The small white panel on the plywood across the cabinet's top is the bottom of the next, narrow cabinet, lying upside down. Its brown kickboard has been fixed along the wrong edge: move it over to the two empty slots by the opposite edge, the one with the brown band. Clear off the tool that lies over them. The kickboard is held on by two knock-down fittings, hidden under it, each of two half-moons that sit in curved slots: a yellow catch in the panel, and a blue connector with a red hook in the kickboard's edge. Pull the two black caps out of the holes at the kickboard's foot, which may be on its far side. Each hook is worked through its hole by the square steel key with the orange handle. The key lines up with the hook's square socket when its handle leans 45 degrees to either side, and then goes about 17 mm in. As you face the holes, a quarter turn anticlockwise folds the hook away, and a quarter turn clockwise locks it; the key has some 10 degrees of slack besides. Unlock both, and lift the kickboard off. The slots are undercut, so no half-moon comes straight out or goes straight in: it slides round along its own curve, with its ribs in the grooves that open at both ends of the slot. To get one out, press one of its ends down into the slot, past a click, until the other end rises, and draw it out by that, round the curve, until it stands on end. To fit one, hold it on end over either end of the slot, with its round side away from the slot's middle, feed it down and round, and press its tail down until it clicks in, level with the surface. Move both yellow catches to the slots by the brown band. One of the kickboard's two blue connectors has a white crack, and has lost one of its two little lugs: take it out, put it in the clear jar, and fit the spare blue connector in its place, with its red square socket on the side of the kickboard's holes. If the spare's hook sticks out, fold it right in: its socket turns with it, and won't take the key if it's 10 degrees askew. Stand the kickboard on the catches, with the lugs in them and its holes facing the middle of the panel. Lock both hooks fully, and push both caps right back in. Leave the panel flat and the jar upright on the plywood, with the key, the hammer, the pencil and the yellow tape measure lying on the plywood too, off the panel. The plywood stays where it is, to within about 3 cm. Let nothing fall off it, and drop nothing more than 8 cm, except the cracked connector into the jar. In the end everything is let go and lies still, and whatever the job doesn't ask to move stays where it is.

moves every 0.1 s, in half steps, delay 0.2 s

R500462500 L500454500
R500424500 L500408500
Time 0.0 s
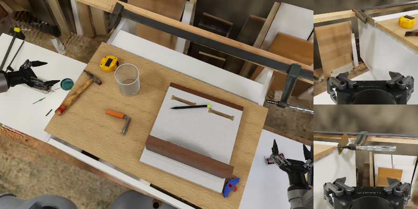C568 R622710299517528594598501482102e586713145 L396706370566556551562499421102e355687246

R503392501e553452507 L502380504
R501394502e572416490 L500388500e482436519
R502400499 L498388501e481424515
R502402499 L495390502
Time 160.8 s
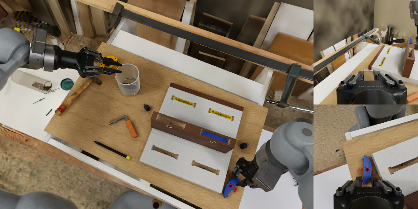C568 R559694259482596480427500568019e592590192 L472657344591541506508499400023e364613258

R500500500500500500482
R500500500500500500482
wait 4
R499470503501502502490
R496440506502506504490
R502450510
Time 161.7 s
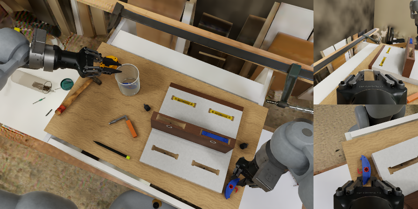C568 R558693259480596479427500569019e592590191 L472657344591541506508499400023e364613258

R498452521505512506490
R490442526504522514490
R497450528505520511490
R497450528506522513490
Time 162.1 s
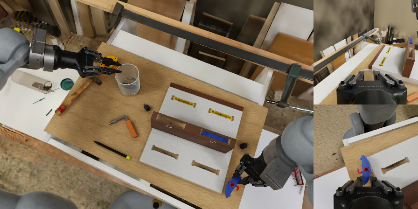C568 R556681262473595483434494575019e591589188 L472657344591541506508499400023e364613258

R492442530507528516490
R498456525507520510490
R497456523505520511490
R491444528506528517490
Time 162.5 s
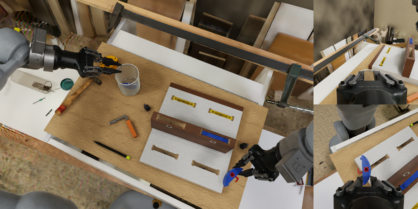C568 R555671268463593492447486583019e591589185 L472657344591541506508499400023e364613258

R497456523505520511490
R497456523505520511490e485490487
R490444531506528517490e481486482
R500458524505520511490
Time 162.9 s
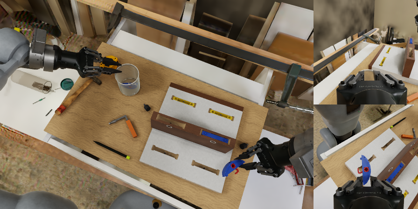C568 R552663272453588500462479590019e591588182 L472657344591541506508499400023e364613258

R497464523505520511490
R489456529506528517490
R490454535507532521490
R492462536506532519490e493498475
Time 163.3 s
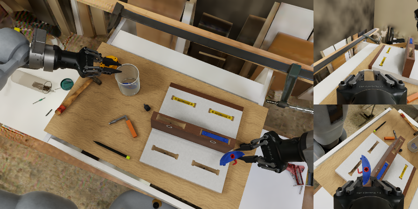C568 R550653278445583513481473594019e589587178 L472657344591541506508499400023e364613258

R490470535506532519490e492498473
R489476534506532519490
R487484530507532521490
R487490530505532522490
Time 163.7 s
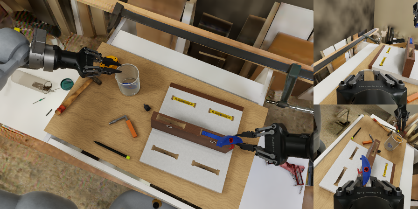C568 R547646286439573531508467594019e588588173 L472657344591541506508499400023e364613258

R484496529505530520490
R485500531505530520490
R485504531505532520490
R486508528505532520490
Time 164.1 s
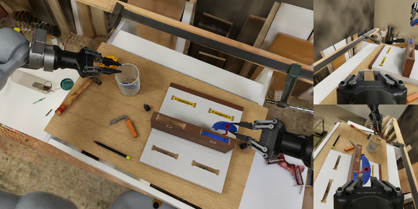C568 R545644294438562548534466588019e589589168 L472657344591541506508499400023e364613258

R484512527506530519490
R484516527507530521490
R485520524505526520490 L527494486495496494510
R485520520503524516490 L553490472487490486510
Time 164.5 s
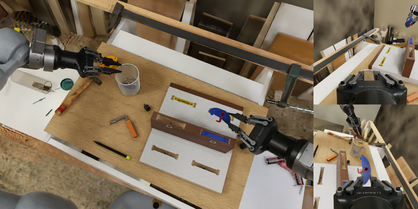C568 R543645302443550566558468575018e590591164 L472657344591541506508499400023e364613258

R488516516501520513490 L559494460485492485507
R487518515501518513490 L558498459485494485500
R489520520505522515490 L563494459484492483500
R486522517504518514490 L557496461485492487500
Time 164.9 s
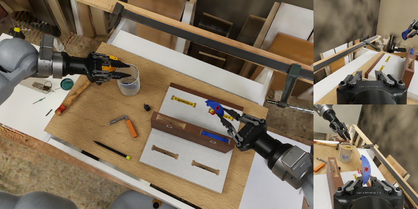C568 R541648306450543576573473563018e590592163 L482655340594532510514488402032e362614256

R483524516502518514490 L558496459485494487500
R486522522504520514490 L563492459484492483500
R483524516503518512490 L558492459486494484500
R483526516501518513490 L559492456487494486500
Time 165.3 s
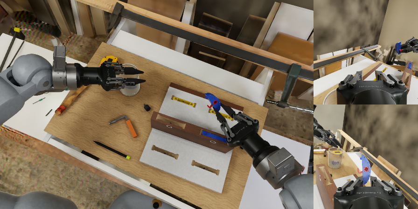C568 R540651311459534584584480549018e591592166 L493653333596523514520475405032e361616256

R483526521502520514490 L564490458486490484500
R484526518501518513490 L559492456486494484500
R485518507501508506490 L559496456485494485500
R491508500 L560492462485492485500e502518530
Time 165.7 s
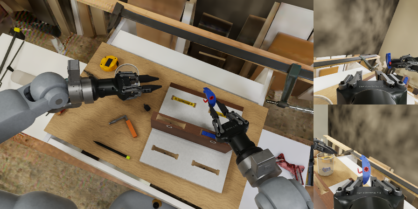C568 R538655316469529591592487536018e591590171 L505652326597514518522464409032e360620259

L557492457487494486500e506518532
L533498472492498493500
L526498475493498494500
L528496483492496493500
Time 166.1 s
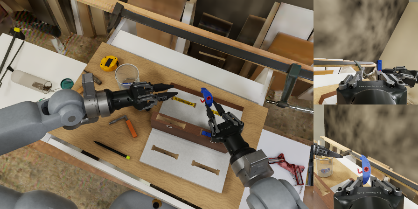C568 R537656316469529591593488535018e591590174 L514650320597507522523455414032e361624264

L529496476494498492500
L523498483495498494500
L519498485496498495500
L517498488496498495500
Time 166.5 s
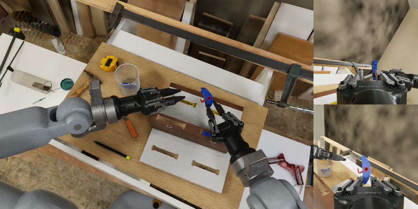C568 R537656316469529591593488535018e591590174 L519649318597503525523450417032e361627268

L515498489497498497500
L513498490497498497500
L513498490497498497500
L511500491
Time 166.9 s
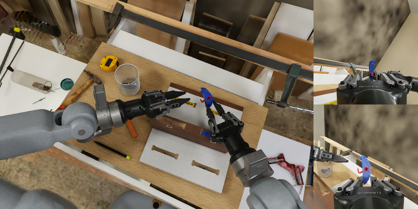C568 R537656316469529591593488536018e591590174 L522649316596501527523447418032e363627271

L506500493
hold
hold
hold
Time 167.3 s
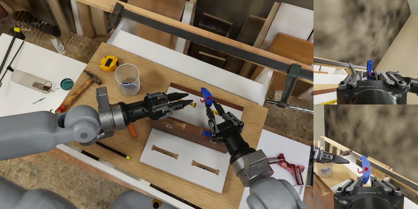C568 R537656316469529591593488536018e591590174 L523649315596501527523446419032e365625273

L519498503500500500495
L531498506502500499495
L531500506
L525500506
L522498505
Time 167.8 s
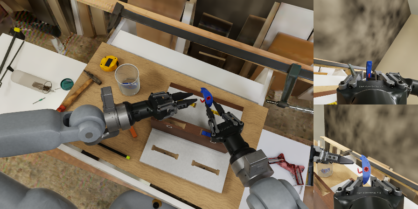C568 R537656316469529591593488536018e591590174 L527649316596501527523447419028e369620276

L518498505
L515498504
L511498504
L511498504
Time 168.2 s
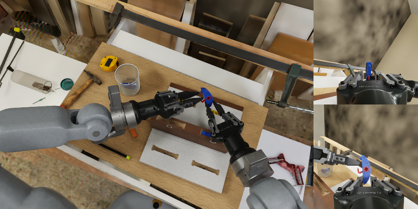C568 R537656316469529591593488536018e591590174 L531648317596501527523447419028e373616279

L512500503
L515500504
L508500503501500502472
L503498501501500502472
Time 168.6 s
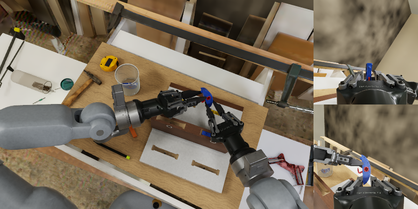C568 R537656316469529591593488536018e591590174 L533649317596501527523447419028e376614281

L500498500500500500482
L501500502500500500489
L501500502500500500489
L501500502500498500489
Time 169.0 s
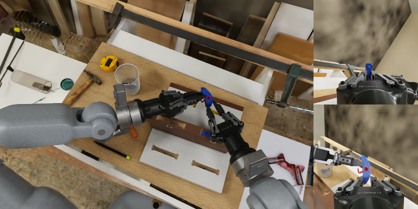C568 R537656316469529591593488535018e591590174 L534648317596501527523447418011e377613281

hold
hold
hold
hold
R500500500500500500516
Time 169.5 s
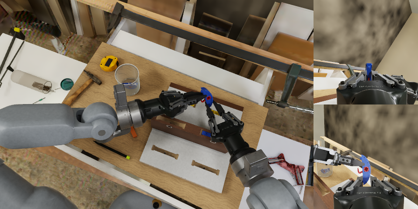C568 R537656316469529591593488535018e591590174 L534648318596501527524447418011e377613281

R500500500500500500516
R500500500500500500515
R500500500500500500505
hold
hold
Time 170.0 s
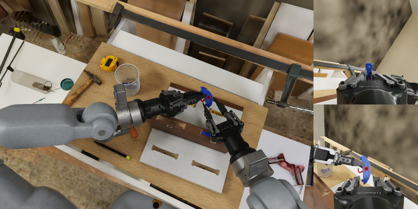C568 R537656316469529591593488535033e591590172 L534648318596501528524447419011e377613281

hold
R510492474
R519482445
R518482457
R528486464498496501500 L494496492503510503490
R544490456493492499500 L488494483508520507490
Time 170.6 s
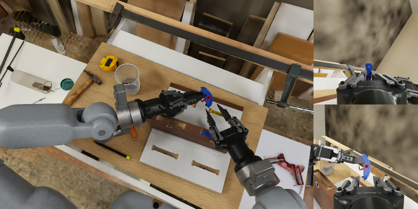C568 R539654309469529591593488536033e592594163 L534648318596501528524447419011e376613281

R557480457494494501500 L486490493510518507490
R562480463494494501500 L487490495509516505490
R567484463491492500500 L486492493507516506490
R572482465490490498500 L486492493508518507490
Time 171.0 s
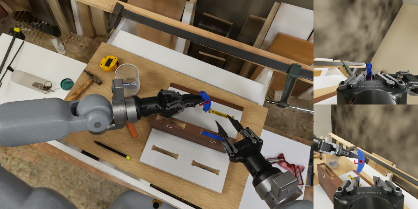C568 R547653299462535586589489544033e593601150 L532648313599505514514453413011e374614279

R553484481496494500500 L490492498506512504490
R555486480496496500500 L491494500506510504490
R557492466490490498500 L489496490508516507490
R572484465488490499500 L487492490508518507490
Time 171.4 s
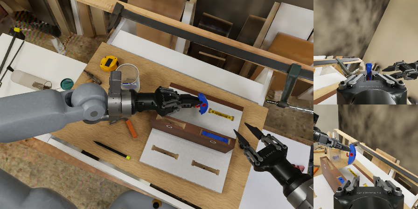C568 R556652293456541580585491551033e593606143 L530647311600509503506458410011e373614277

R555486480494496501500 L491492500504510505490
R555488480495496498500e505510496 L492494497506510504490
R557492466490490498500 L490492487507516506490
R572486465489490500500 L489490490508518507490
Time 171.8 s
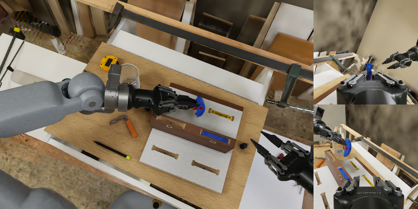C568 R566651286451547573581494558033e592607142 L529646308599513493498462408011e373613277

R553490481494494501500 L492492497507510506490
R553492481493494499500 L492494497506510504490
R552494470490490498500 L489496490507516506490
R560490473492494497500 L490496493507514506490
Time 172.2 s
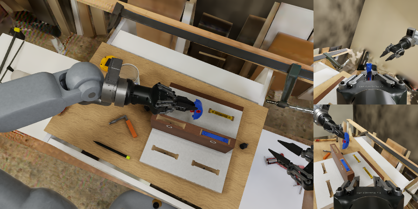C568 R576650279446552566576498565033e593607143 L527645305597518483490466407011e375611277

R549490478495494498500 L492496497506510504490
R532494488 L495496498503508503490
R517496499 L491500491505516506490
R504498500 L486502484509522509490
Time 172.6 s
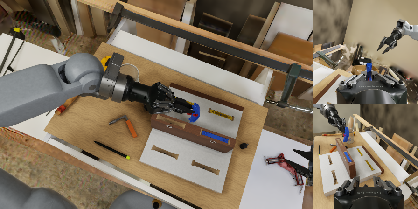C568 R585648275443556561573500568033e594606145 L525644303594522475483469406011e377608277

L490498493508516507490
L494504501506508504490
L496512500503506503490
L497514497501506502490
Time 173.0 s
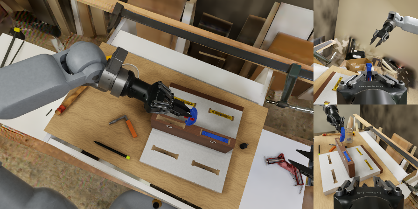C568 R585648275443556561573500568033e594606146 L523645301589529465473473408011e381605279

L497512497503506501490
L496512495503506503490
L496510495503506503490
L497506499
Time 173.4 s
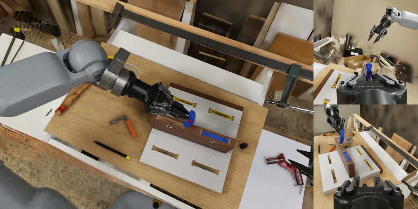C568 R585648275443556561573500568033e594606146 L523648300587531462469474408011e382605280

hold
hold
hold
L495506504498502501505
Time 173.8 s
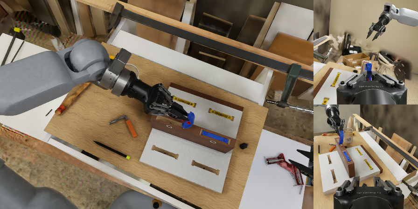C568 R585648275444556561573500568033e594606146 L522649299586532461468475409011e383605280

L491514509499504503500
L494514511
L500510509
L501508506
L501506508
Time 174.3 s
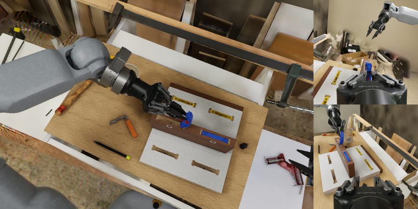C568 R585648275444556561573500568033e594606146 L521651300585532459466474409011e384605281

L499504503509500496500
L498502496517500494500
L495502489521500493500
L495502489521500493500
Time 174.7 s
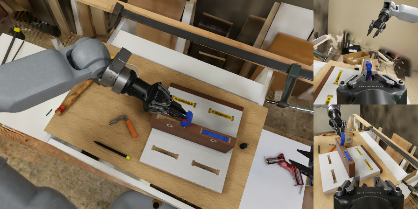C568 R585648275444556561573500568033e594606146 L521652301586533461466480408011e383605281

L492506488518500492500
L492508488516500491500
L492508493510500493500
L497508497
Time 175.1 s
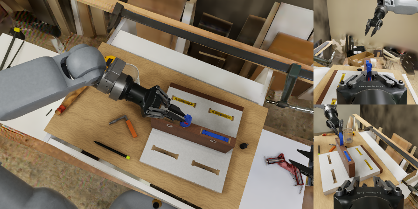C568 R585648275444556561573500568033e594606146 L520652299588533465465496407012e379607278

hold
hold
hold
L498506501505498515500
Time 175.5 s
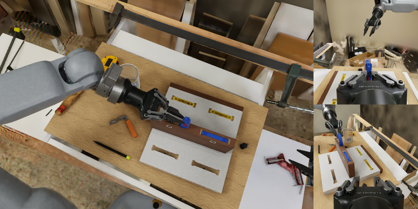C568 R585648275444556561573500568033e594606146 L520653298588533466464498407012e378607277

L496514502511498530500
L498514501514500535500
L499510503513500534500
L499510503513500534500
L499510503513502534500
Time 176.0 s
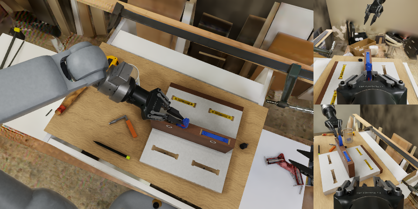C568 R585648275444556561573500568033e594606146 L520656298578554470466497406012e385597273

L499510503513502534500
L497508503514500535500
L497508503514500535500
L495508504513500534500
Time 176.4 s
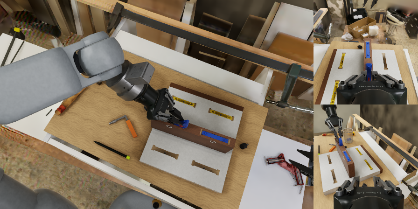C568 R585648275444556561573500568033e594606146 L519659298562574475466497406012e398585268

L494510505513500534500
L491514504514500535500e597450448
L495510502514500535500e602454443
L490512507514500535500
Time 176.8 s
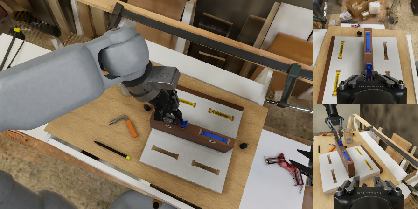C568 R585648275444556561573500568033e594606146 L519660299542589482466498406012e413576261

L495506504507500521500
L501500502502500505500
L499500503
hold
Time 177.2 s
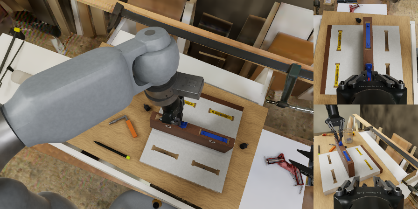C568 R585648275444556561573500568033e594606146 L517662299527595488466498406012e426571255

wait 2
L498500501500498500514
L498500501500498500511
L500500500500500500508
hold
